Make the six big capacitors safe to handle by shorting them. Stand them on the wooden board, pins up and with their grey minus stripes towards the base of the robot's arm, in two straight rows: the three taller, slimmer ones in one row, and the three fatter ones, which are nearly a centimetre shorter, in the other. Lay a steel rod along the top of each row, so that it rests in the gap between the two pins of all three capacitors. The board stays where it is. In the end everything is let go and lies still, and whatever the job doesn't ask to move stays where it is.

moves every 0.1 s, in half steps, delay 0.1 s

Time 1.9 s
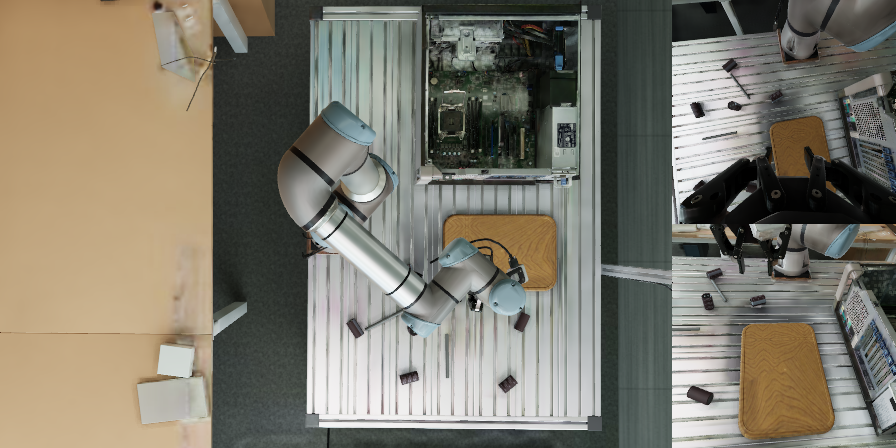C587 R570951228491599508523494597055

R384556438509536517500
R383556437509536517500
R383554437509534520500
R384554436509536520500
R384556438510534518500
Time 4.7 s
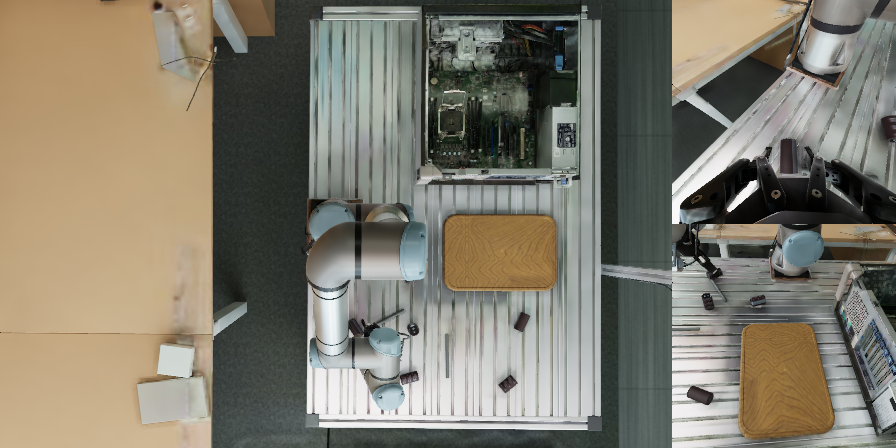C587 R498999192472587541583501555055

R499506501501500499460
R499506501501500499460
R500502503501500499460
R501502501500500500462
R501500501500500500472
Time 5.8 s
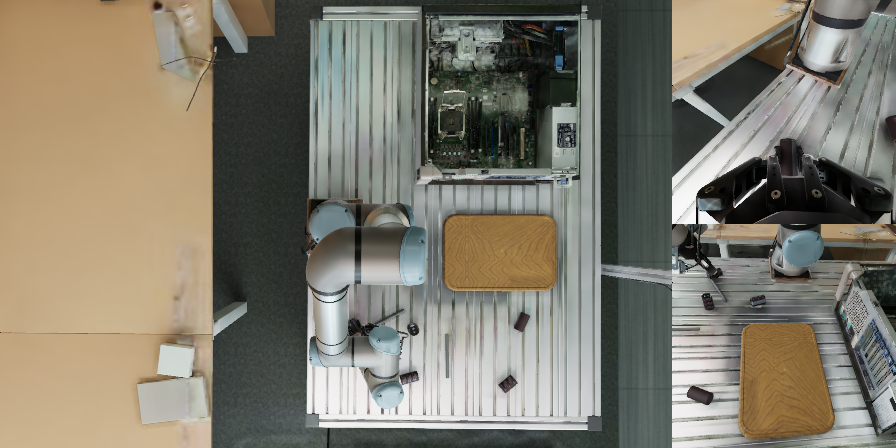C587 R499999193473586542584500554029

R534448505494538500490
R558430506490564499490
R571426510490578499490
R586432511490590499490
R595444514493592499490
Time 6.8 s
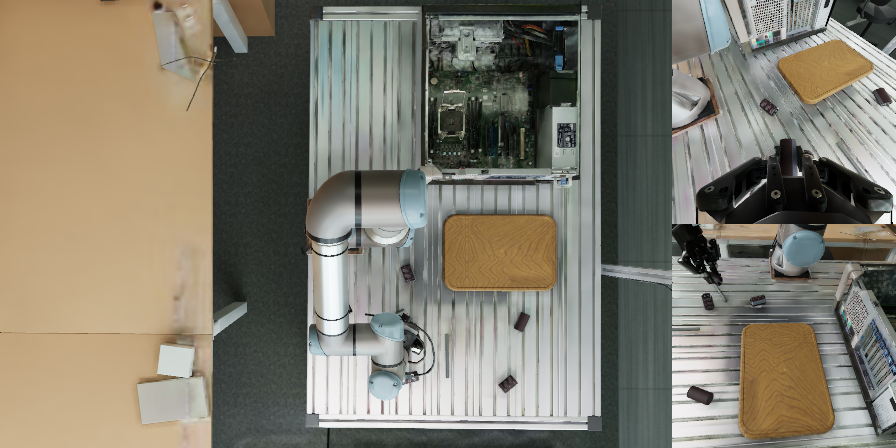C587 R536984199523591535583501444029

R635524522501594496490
R630526520503594494490
R626528519501594493490
R601540517503590491490
R579550513503586491490
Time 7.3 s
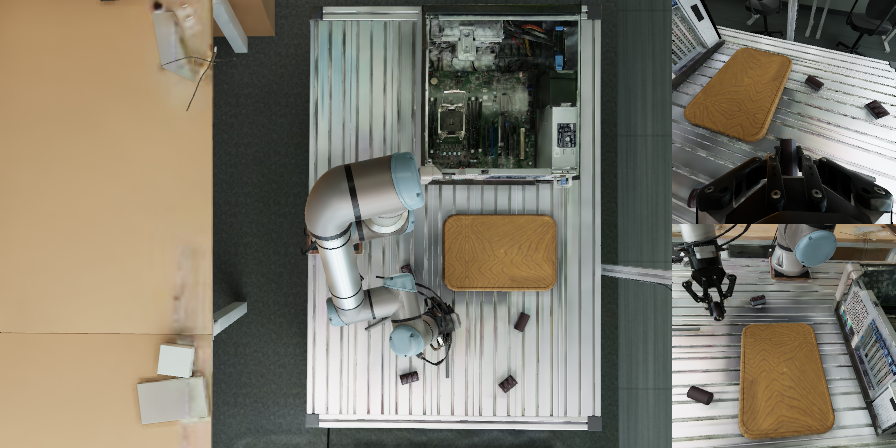C587 R565990204544589509523499403029

R541556506503568491490
R521554504503550494490
R503536500501526496490
R503522500501512499490
R500506500
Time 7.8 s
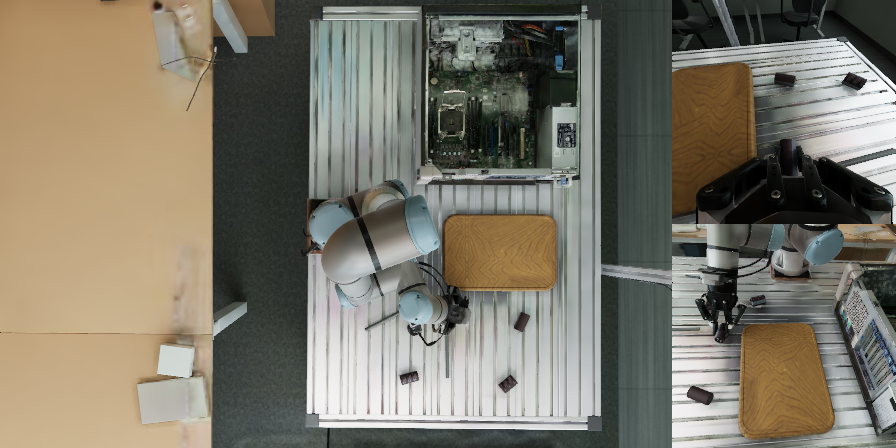C587 R573999205549587490480500402029

R500504500
R500500497500500500527
R500500497500500500527
R500500497500500500527
R500500500500500500519
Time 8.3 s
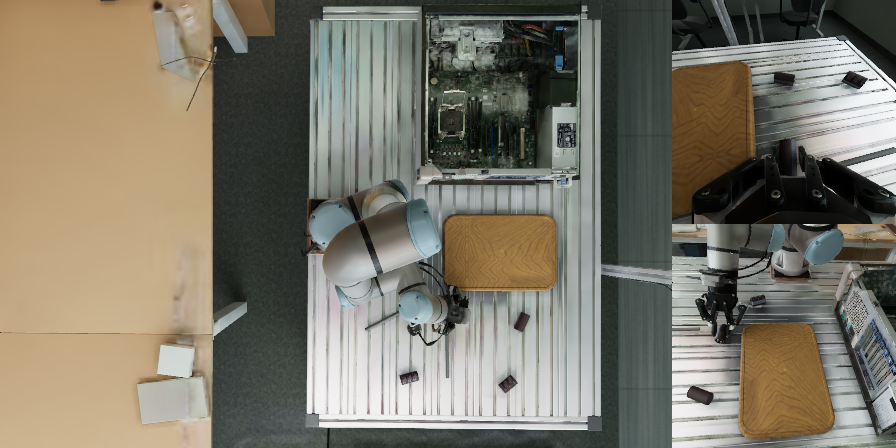C587 R573999205549587490479501402048

R500500500500500500507
hold
hold
R500500500502500507500
R500498500503500517500
R501494499506500537500
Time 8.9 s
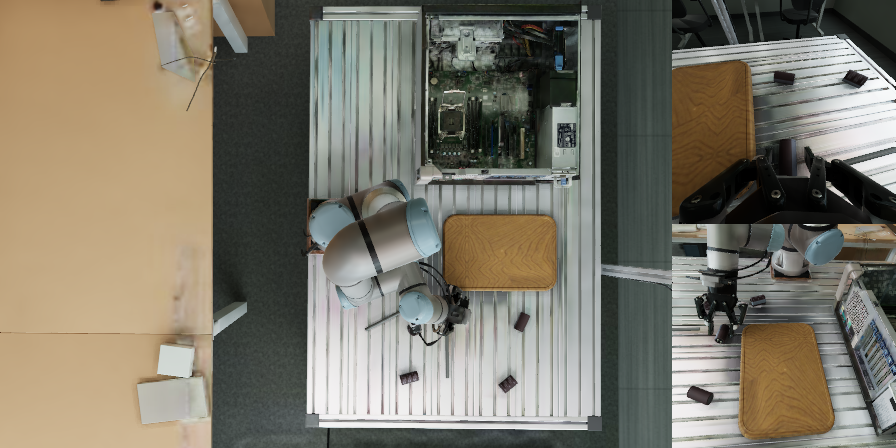C587 R573999205547588491479501402055

R501492499509500551500
R501488499514500569500
R500488500517500577500
R503486500518500585500
R501486501518500585500
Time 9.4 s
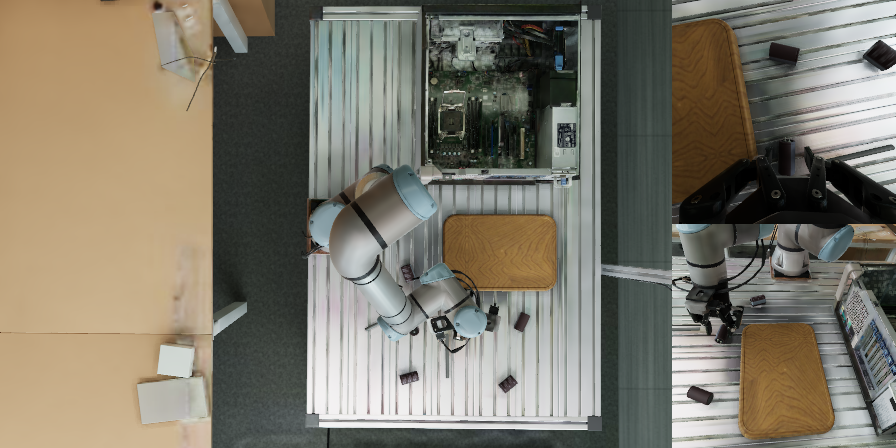C587 R573999205501600501479501402055

R501486501517500586500
R500484500517500586500
R501486499517500577500
R501486499514500569500
R500492500511500549500
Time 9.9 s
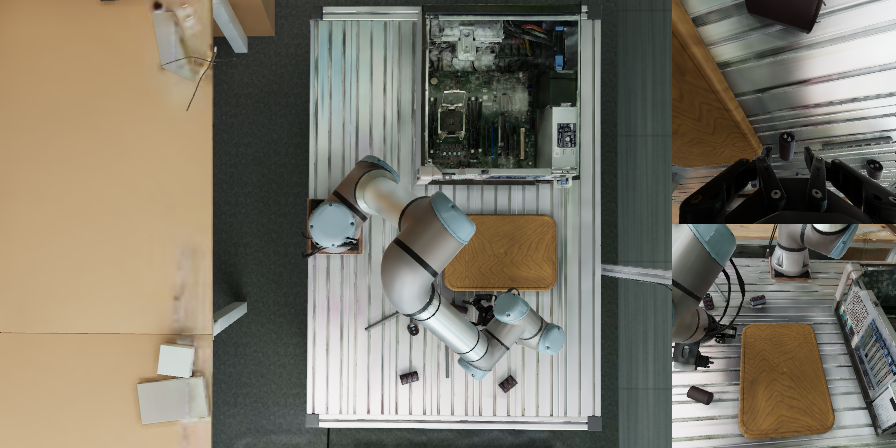C587 R574996205440578514478501402055

R501494501506498534500
R500498500503500514500
R501498501500500506500
hold
hold
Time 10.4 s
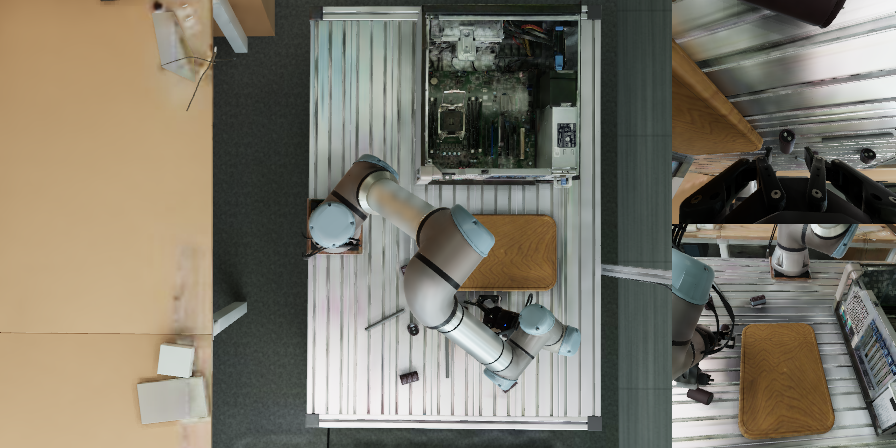C587 R574995205425564517478501402055

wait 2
R499508501
R497514503
R496526504
R494530506
R494526503
R496516501
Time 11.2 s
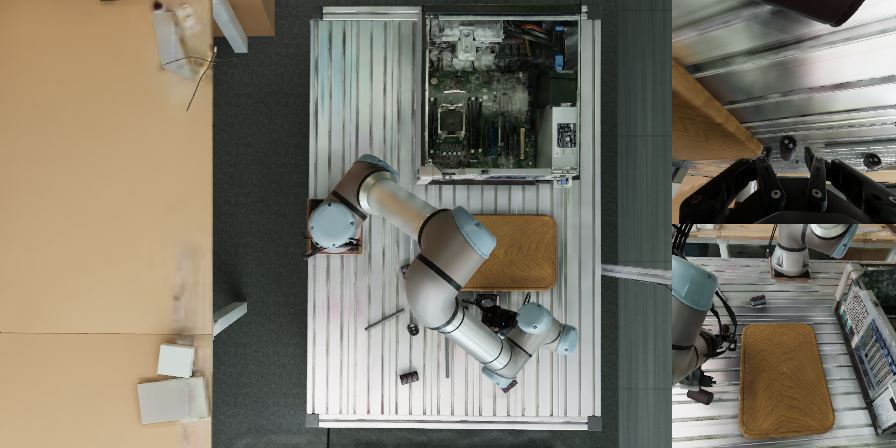C587 R573999205426565517478500402055

R497508500501500501460
R499506501501500501460
R499502501500500500460
R500502500500500500461
R500500500500500500472
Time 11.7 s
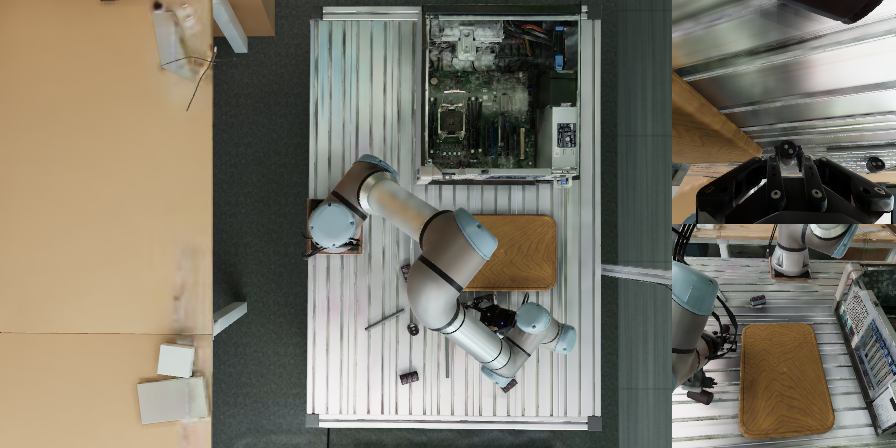C587 R573999205425564517478501402029

R500500500500500500472
R500500500500500500472
hold
R500492500
R500482500
R503464503497502494490
R507450504494502492490
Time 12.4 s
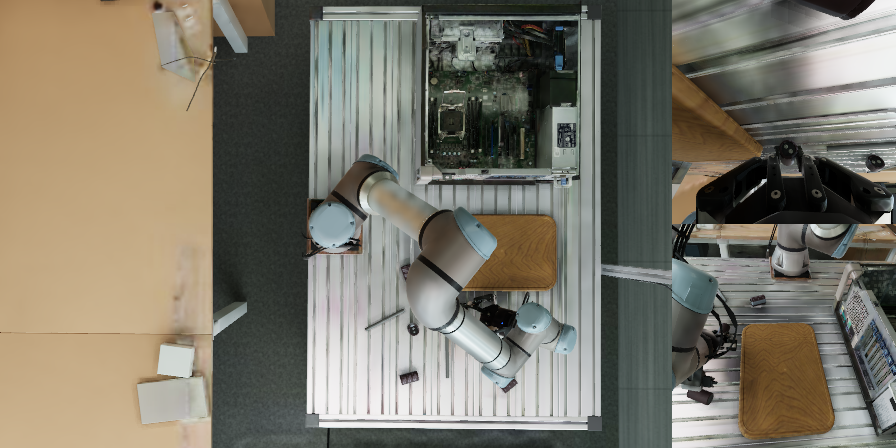C587 R573999206425564517478501402029

R520450514484510473490
R532458522477516461490
R546474536464524440490
R554486541456528433490
R562492546451534427490
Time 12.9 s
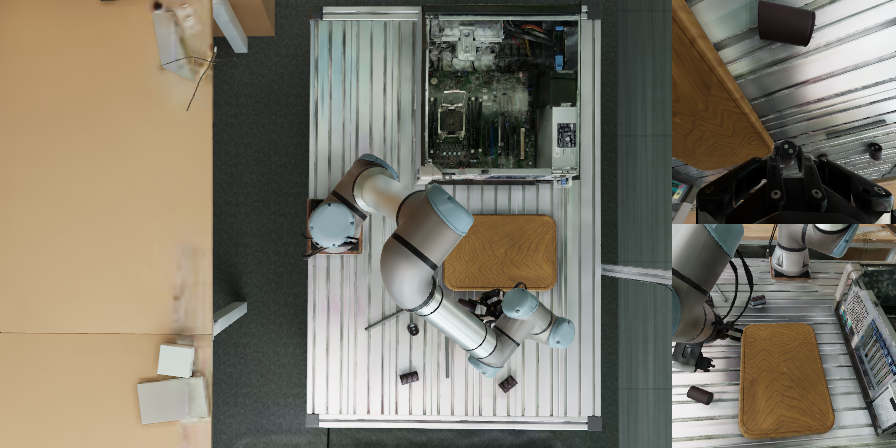C587 R579990210449585511466492406029

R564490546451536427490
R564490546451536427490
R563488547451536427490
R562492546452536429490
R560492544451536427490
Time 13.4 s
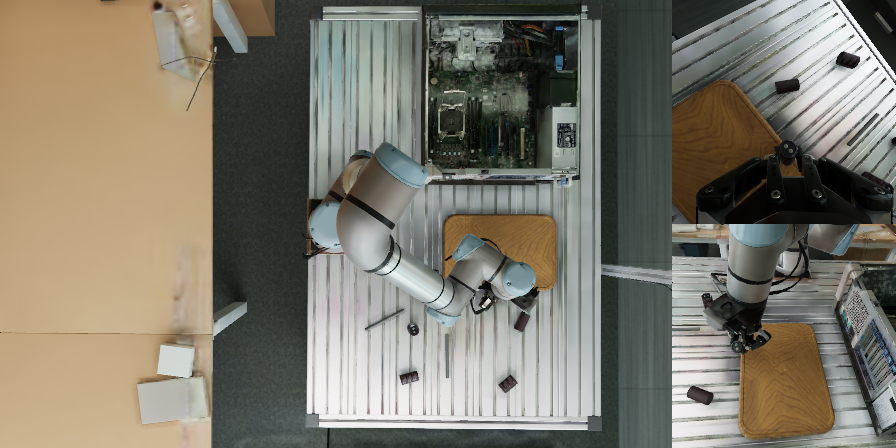C587 R594988220503598480434487426028

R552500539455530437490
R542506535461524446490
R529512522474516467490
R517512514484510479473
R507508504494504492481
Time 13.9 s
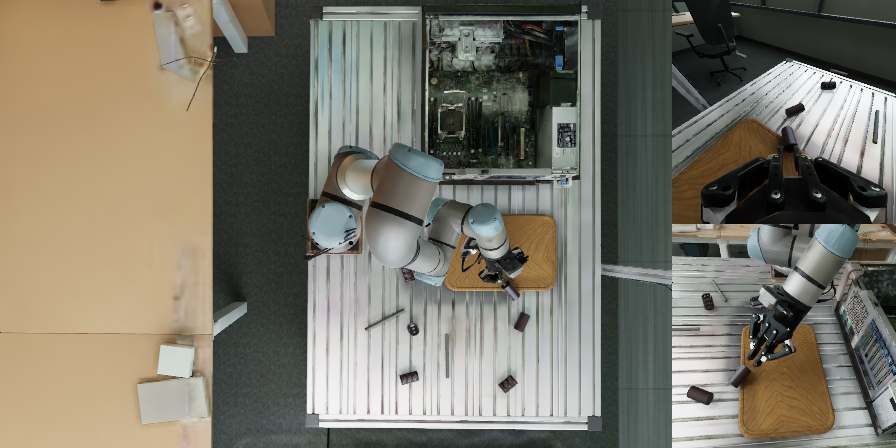C587 R604989228535578449418499443017

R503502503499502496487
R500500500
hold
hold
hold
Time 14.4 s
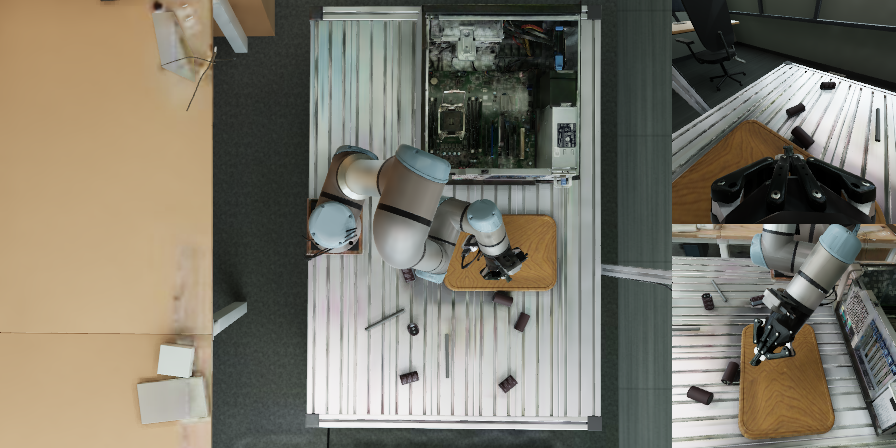C587 R605990228536577447417500444001

R501498496504496507540
R503498494512492514540
R503498489525484532540
R503496483536478546529
R505490472546470561517
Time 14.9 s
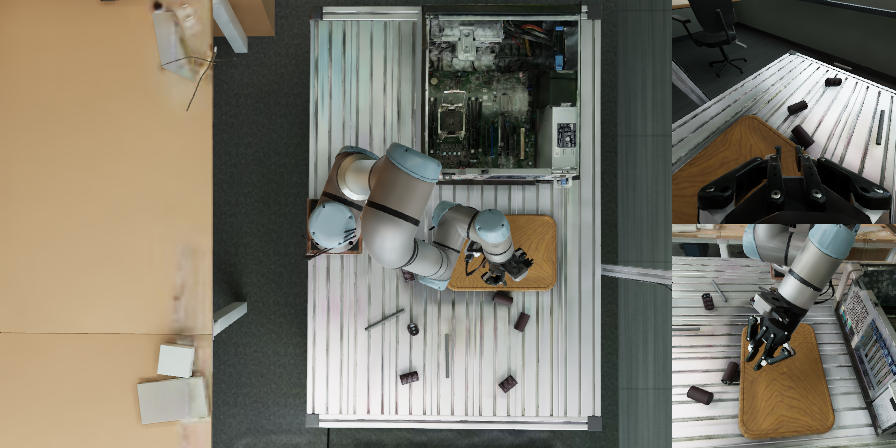C587 R605990227528586457421496439032

R506488467551468566505
R508484460552464570500
R508484457554464571500
R509488456554464571500
R508492457552464573500
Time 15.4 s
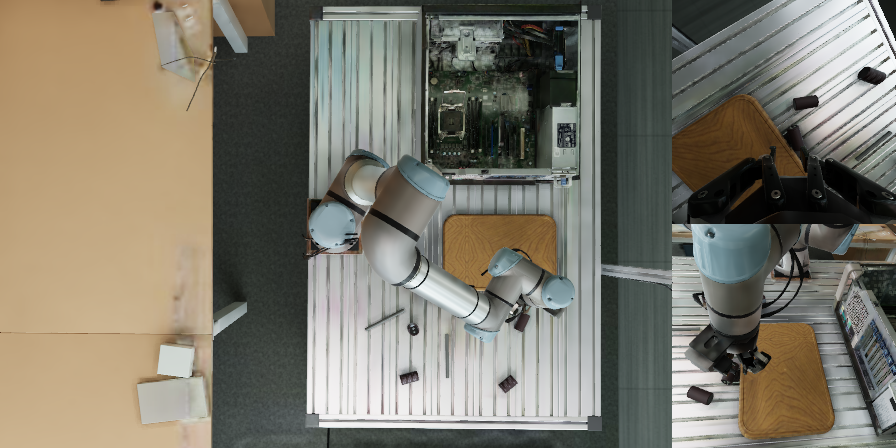C587 R607986219483598498446489417043

R505502466546468567500
R502506472544472561500
R500512486532482545500
R501510493522488532500
R497508500509494514500
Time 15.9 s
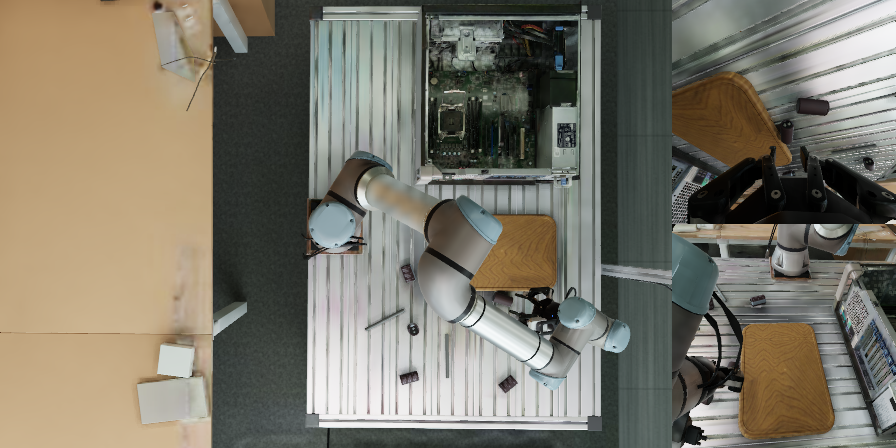C587 R608986212439577520469499405043

R500504500503496506500
hold
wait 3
R499508501
R496514501
R490532504
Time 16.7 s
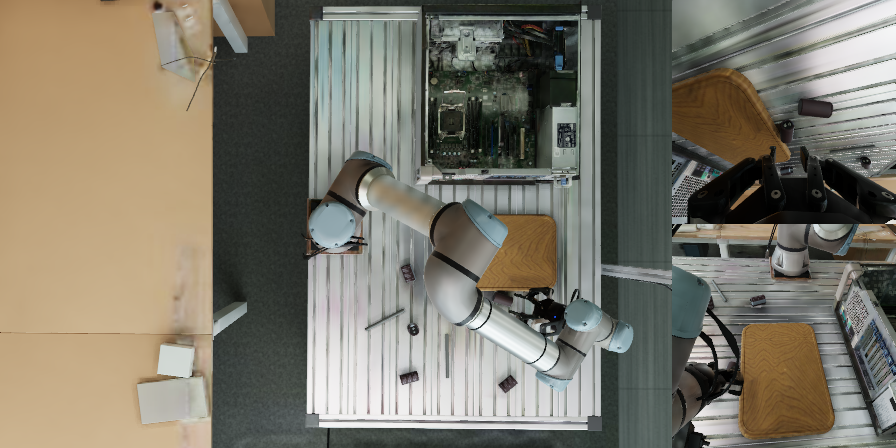C587 R608987212435573520471500404043

R486544506
R486546506
R489540503
R493526502
R494518500
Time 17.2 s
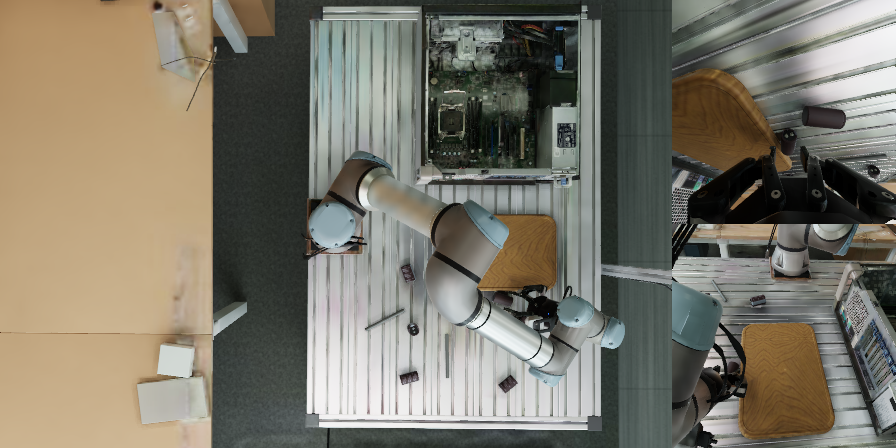C587 R605996213435574520471500404043

R497508500501502501460
R497508500501502501460
R499504499501500501460
R499502499500500500474
R499502499500500500478
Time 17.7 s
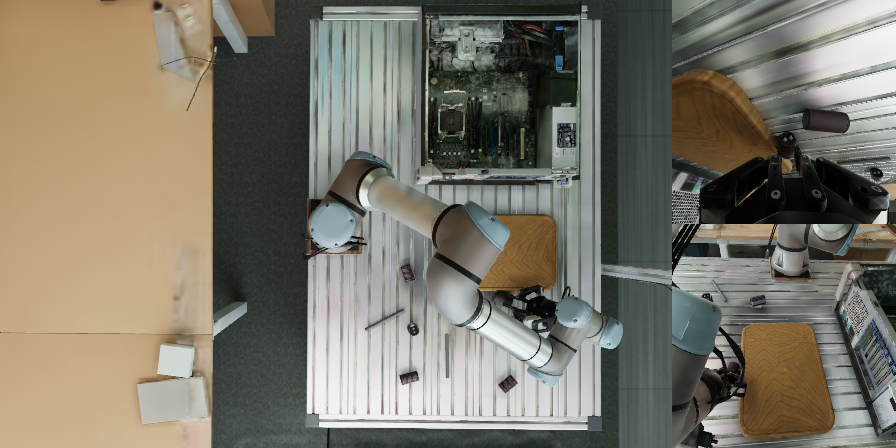C587 R605997213435573520471500404023

R500504500500500500478
R500504500500500500478
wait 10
R499502496
R497502492
R494502483
R491502475
R491502475
R500500500500500500480
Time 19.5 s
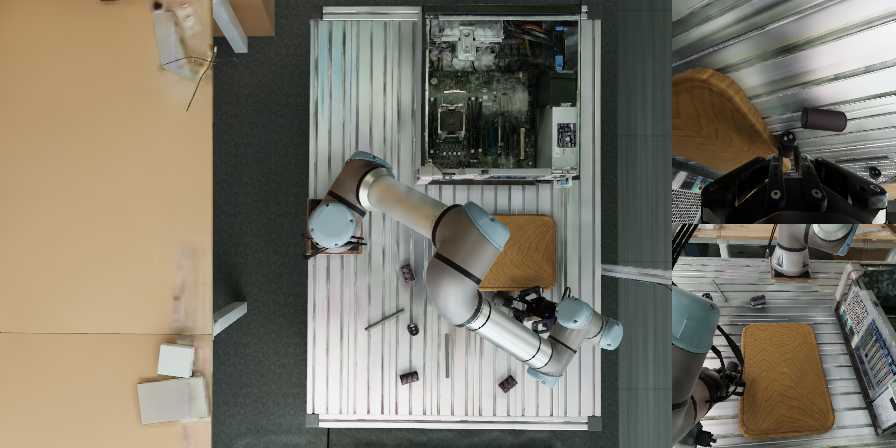C587 R605996213435573520471501404019

R500500500500500500482
R505498518500500500487
R507496515500500500493
R509494525
R509494522
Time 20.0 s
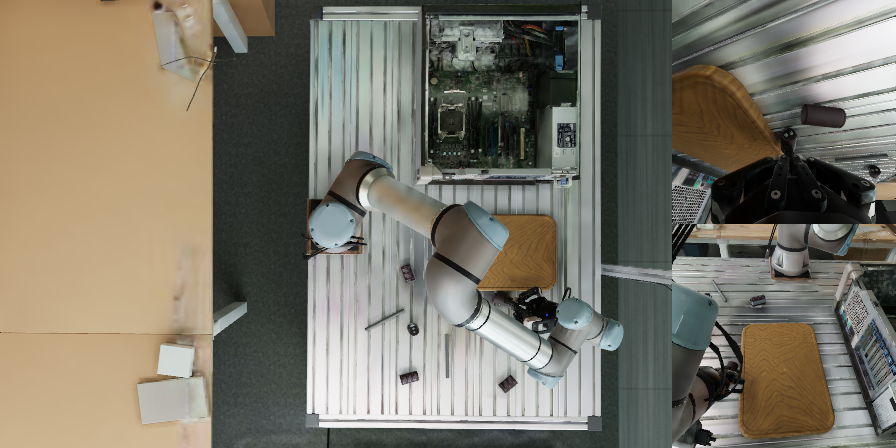C587 R605995214435573521471501404000

R503496508
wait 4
R500496500
R500492497
R501486490499500499539
R505482483499498499539
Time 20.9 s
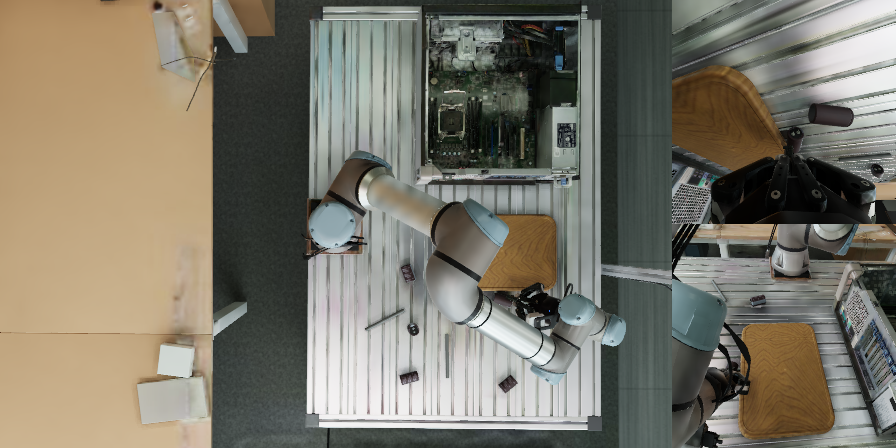C587 R606993215435573521471501404001

R507486479499498499538
R505490480500498500525
R501500487500500500513
R500500494
hold
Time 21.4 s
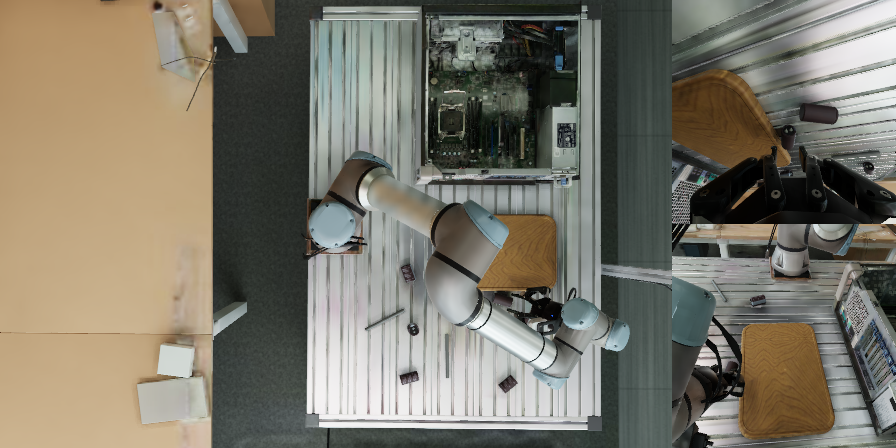C587 R607991212435574520471501404039

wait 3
R500506497497498492500
R504512496494498483500
R507520493488498463500
R513524490485500449500
R508522491488500452500
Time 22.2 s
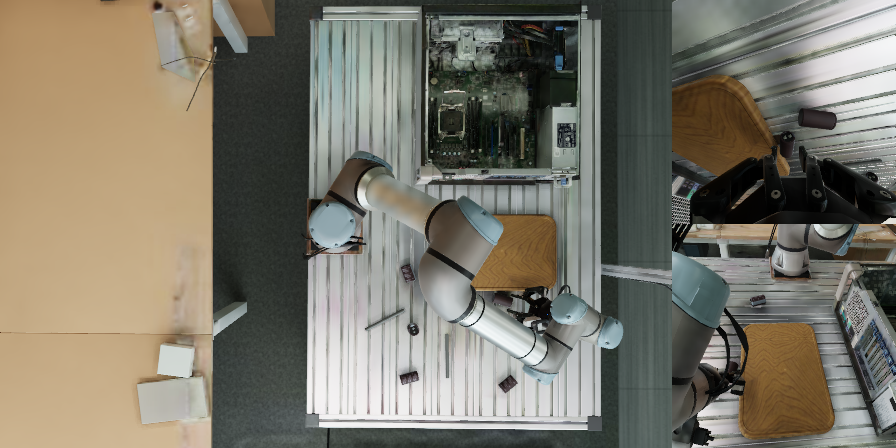C587 R608994211446583515472500404039

R508514494491500466500
R504506496495500485500
R501500499498500493500
hold
hold
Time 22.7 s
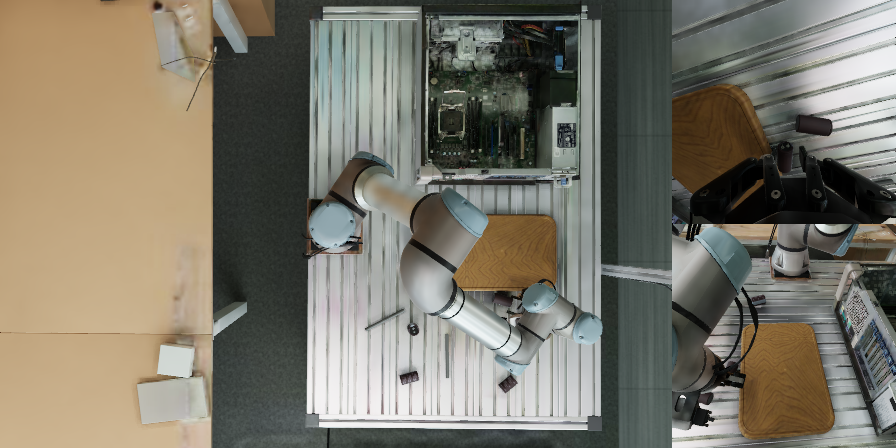C587 R609997210464593511472500404039

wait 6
R500502500
R500504500
R501512501
R503518500
R501522501
R501520501
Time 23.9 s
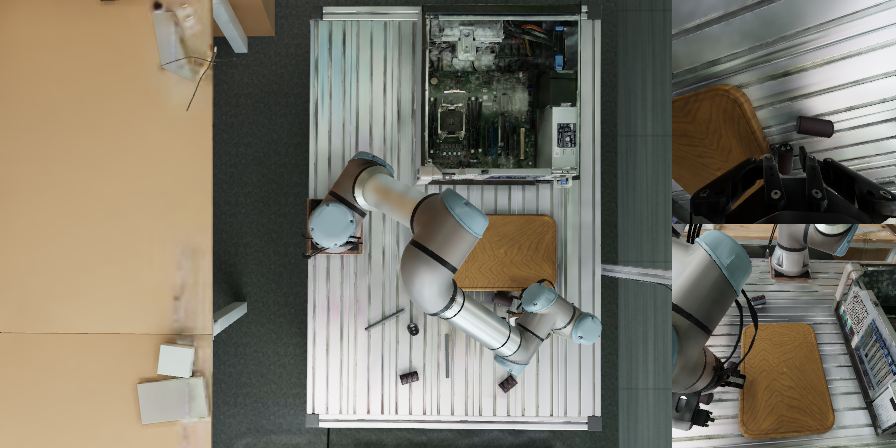C587 R609999210464593511472501404039

R501516501
R501514501
R501508501
R501506501
R501504501499500501461
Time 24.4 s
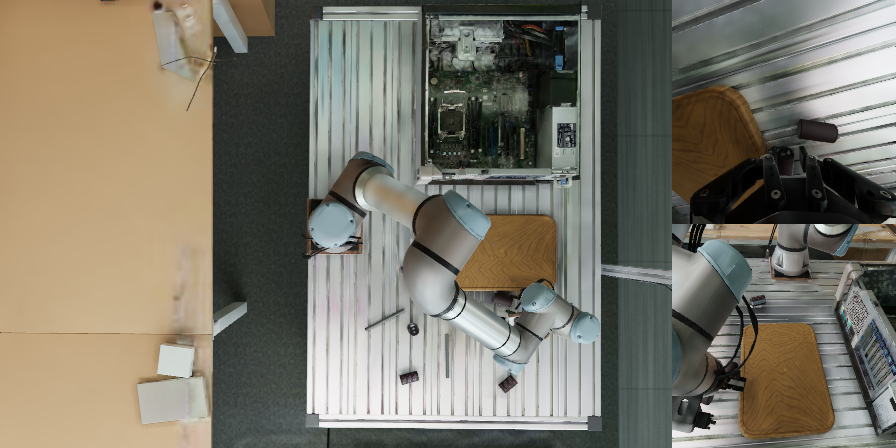C587 R609999210464593511472501404039

R501504501499500501461
R500502500499500501463
R500502500500500500472
R500502500500500500472
R500502500500500500472
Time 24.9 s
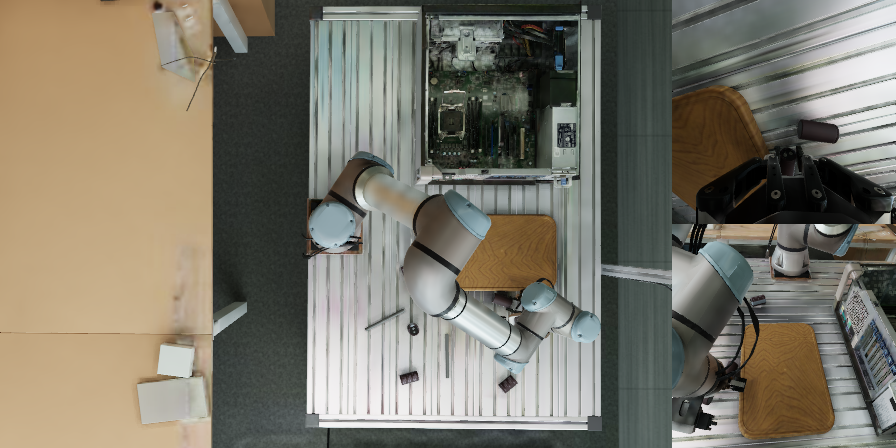C587 R609999210464593511472500404028

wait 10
R497498497
R496496496
R486496486
R477496478
R480500481
R490502487
R496502496
R496502496
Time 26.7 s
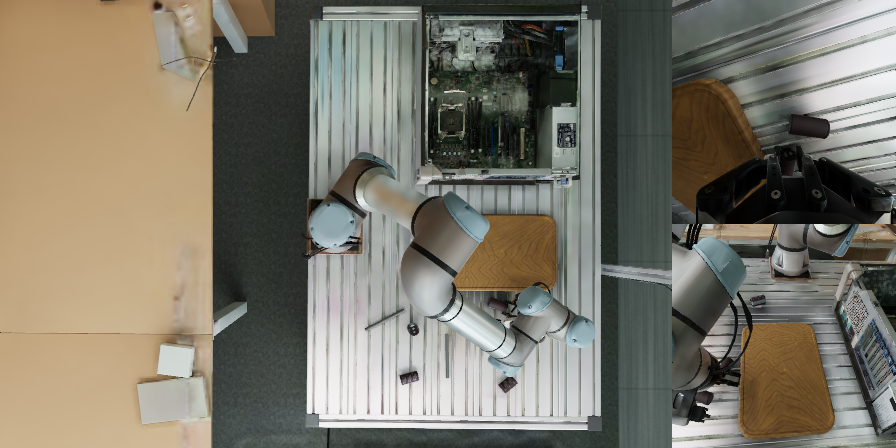C587 R606999207464592511472500404029

R497502497500500500514
R497502497500500500511
R497502497500500500511
R497502497500500500505
hold
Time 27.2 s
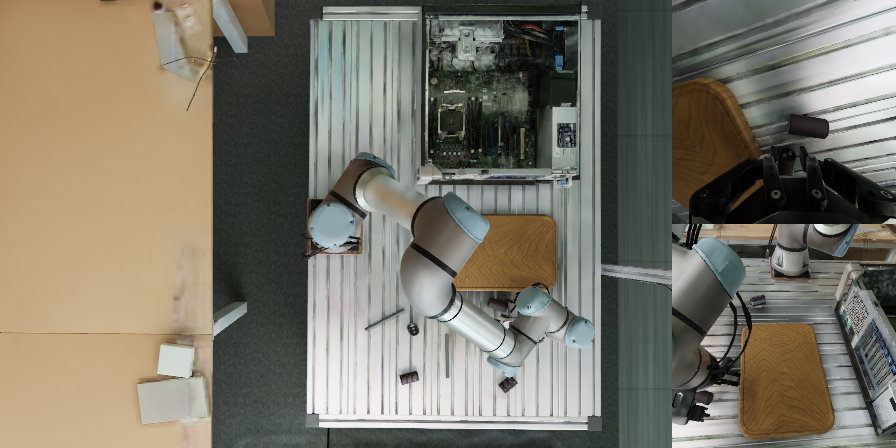C587 R606999207464593511472500404040

hold
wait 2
R496496501503502511500
R493492504507502524500
R486484509515506551500
R480478514521508568500
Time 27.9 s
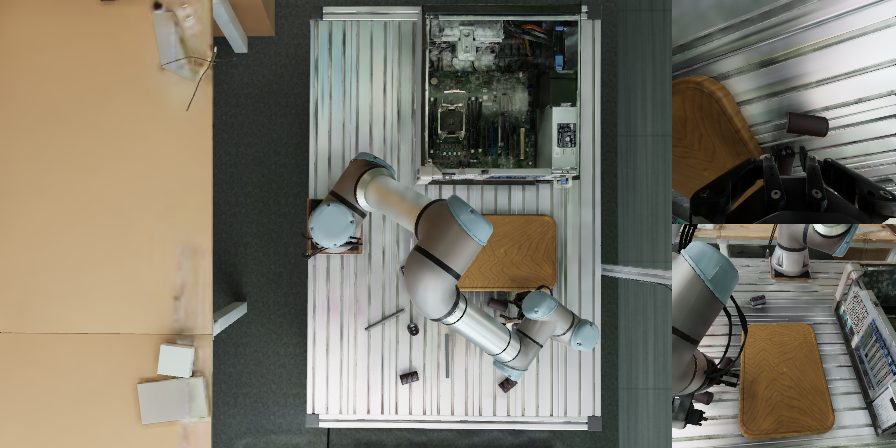C587 R604999208451586515471501404040

R482480510518508562500
R486486509515504545500
R493494504506502520500
R500496503503500508500
hold
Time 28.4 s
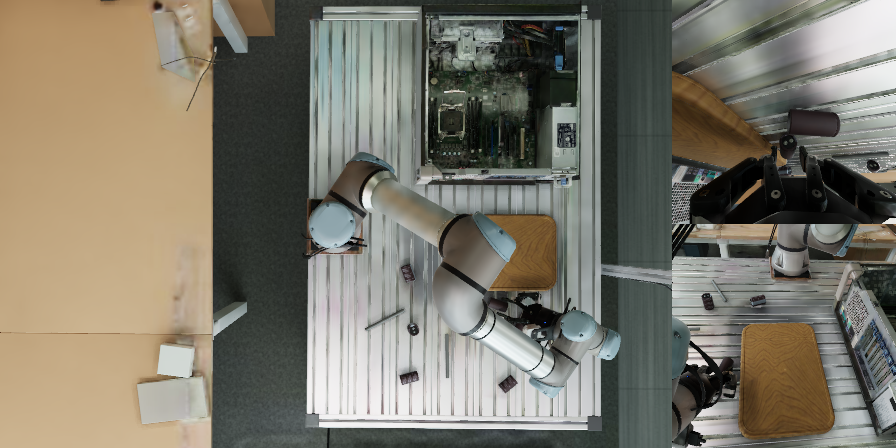C587 R601998209428564525467500406040

R503496500
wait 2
R499504501
R499508501
R496514501
R494518503500502500500
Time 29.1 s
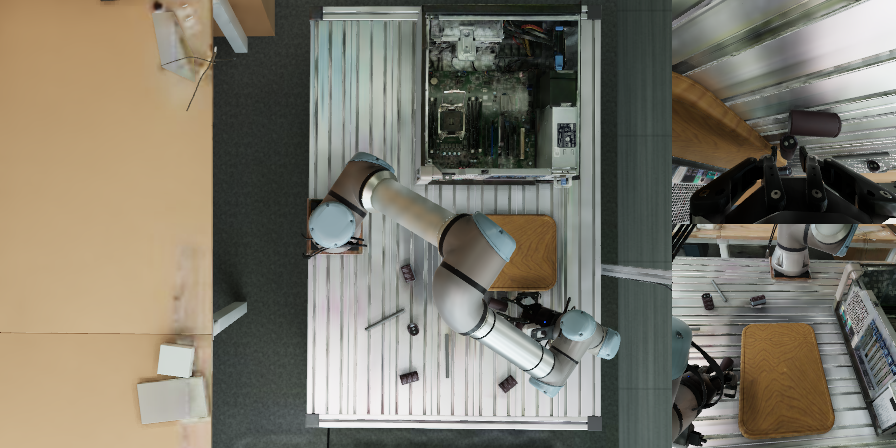C587 R601998209428564525467500405040

R493516502
R496512501
R497506500500502500461
R499504501500502500461
R500502500500500500462
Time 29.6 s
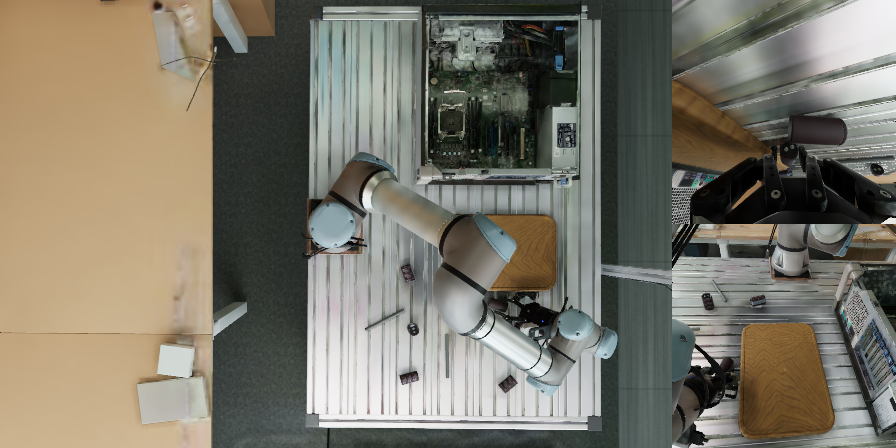C587 R600999210428564526467500406034

R500502500500500500472
R499502499500500500472
R500502500500500500472
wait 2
R500492500
R500484500
R500464500496504499490
R501448501493506496490
R503446508480518489490
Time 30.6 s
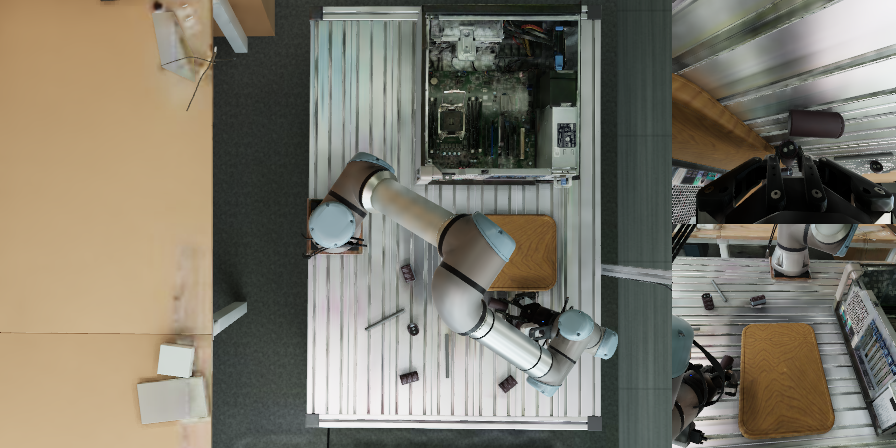C587 R600997210428565526466499406029

R502456516469526484490
R506472523450542474490
R506484525441550471490
R508490530434558470490
R509490528434560473490
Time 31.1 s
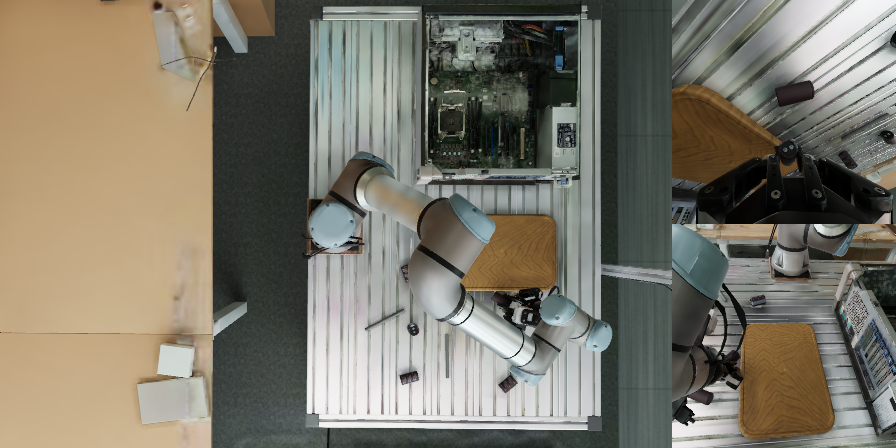C587 R601991214447583519439479423029

R509490528433562474490
R508490527435564476490
R505490527436564477490
R505488527436564477490
R505488527433564480490
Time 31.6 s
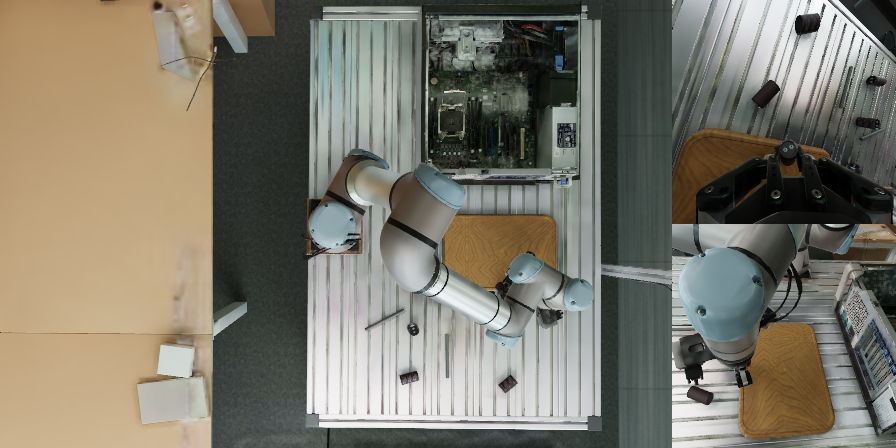C587 R603989220468594492408467478029

R506490528433564480490
R505492527432562481490
R503496528433560483490
R502502524440552487490
R502508521449544490490
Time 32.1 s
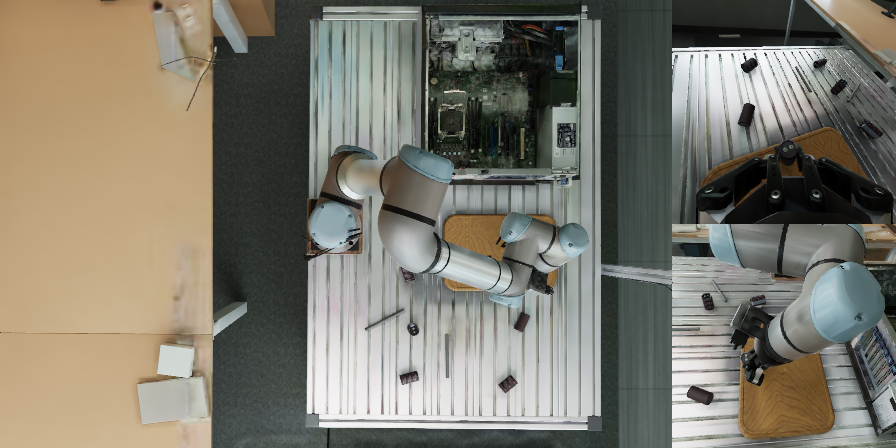C587 R604988226468584456411489543029

R502508513465528494490
R503508508479518496490
R503504503493508499490
hold
hold
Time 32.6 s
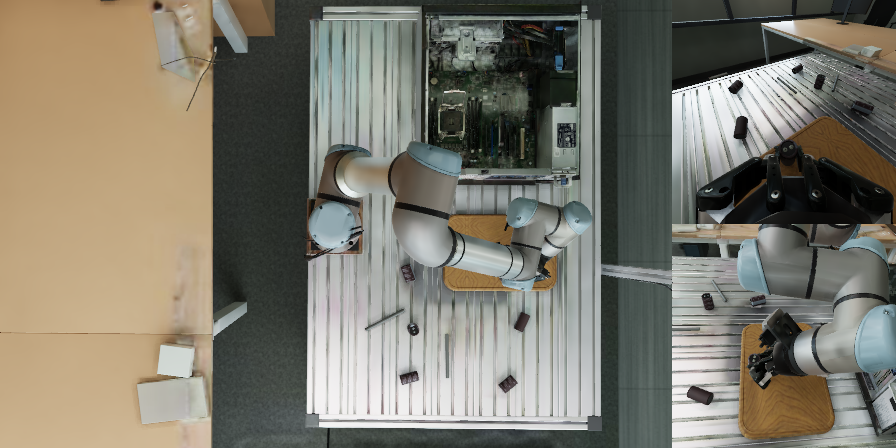C587 R604990228463577447418500557029

hold
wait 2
R500502503497498497490
R501506504496496496490
R501512504494496494490
R503512503497498494490
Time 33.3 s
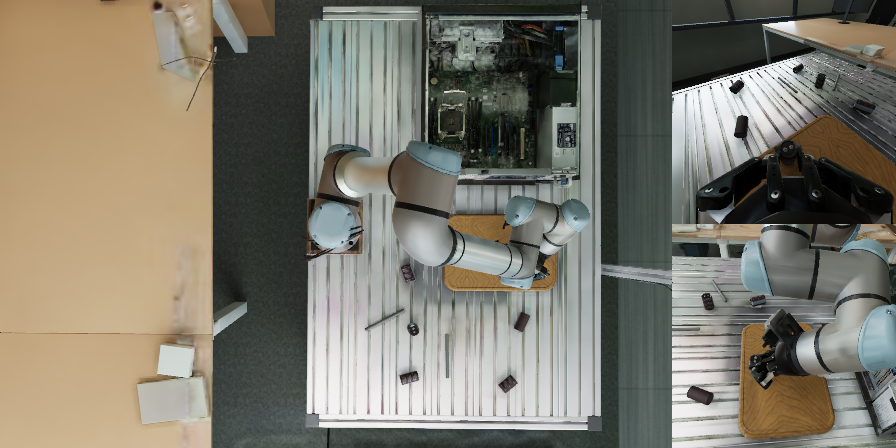C587 R605991229465576446417502556029

R501512501
R500508500
R499506499
hold
R499502499500500500514
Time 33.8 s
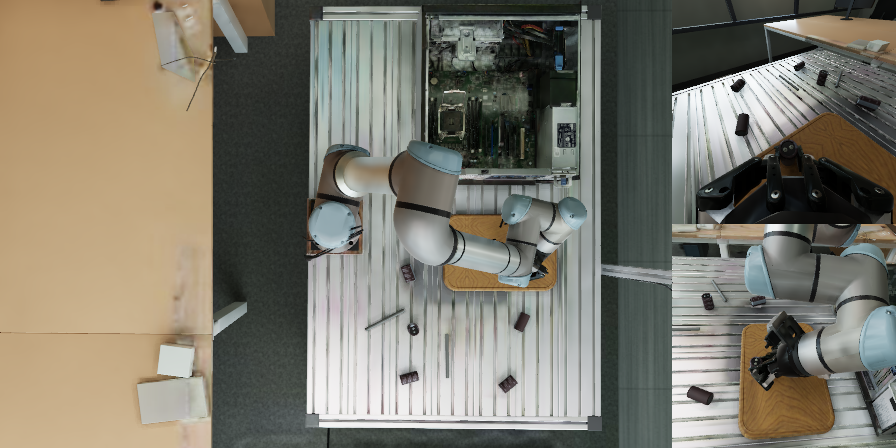C587 R605992229467577445417504555029

R499502499500500500510
R499502499500500500510
hold
hold
hold
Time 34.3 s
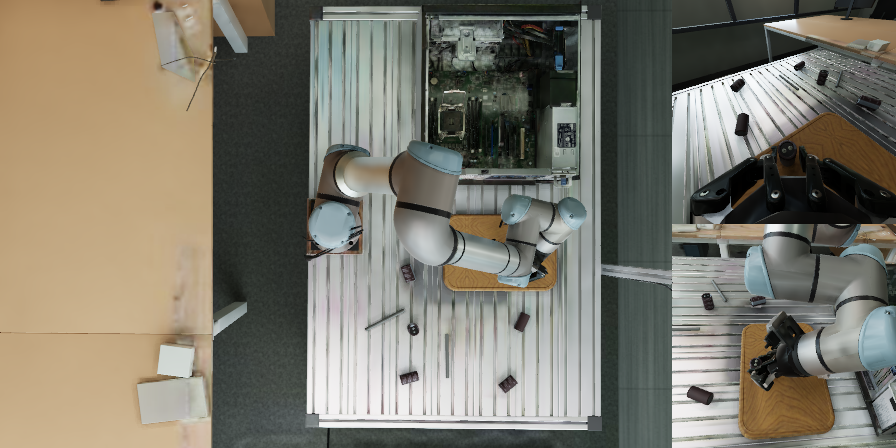C587 R605993229467577445417504555038

hold
R500492500
R500484500
R501468496504498499500
R506456491510498496500
R508456477527496487517
R512462467541496478517
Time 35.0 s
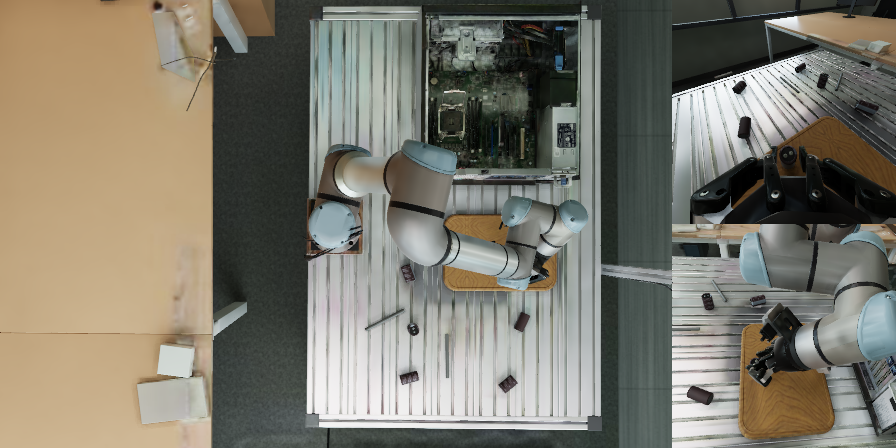C587 R605987227470581449416503555039

R516480449559494468516
R519492440569494461500
R521502432577492458500
R523502430577492458500
R523502430577490458500
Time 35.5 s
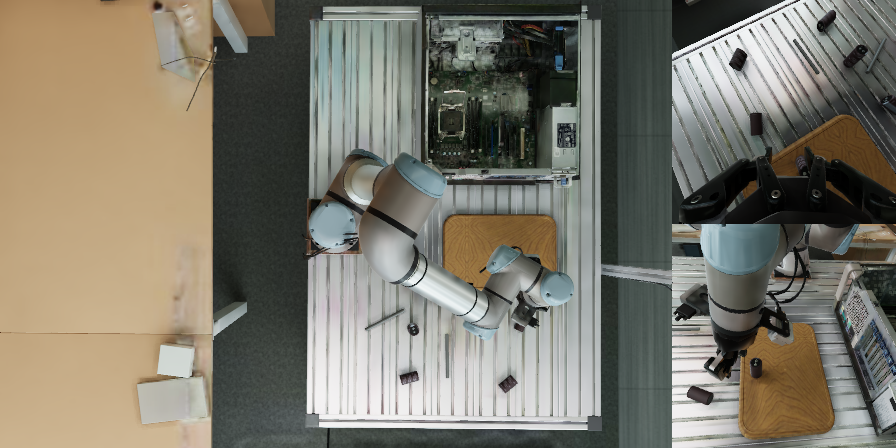C587 R609985216495600493414499551056

R521502429577492458500
R521502432577492458500
R521502432576492459500
R519504440566494463500
R516508449556494471500
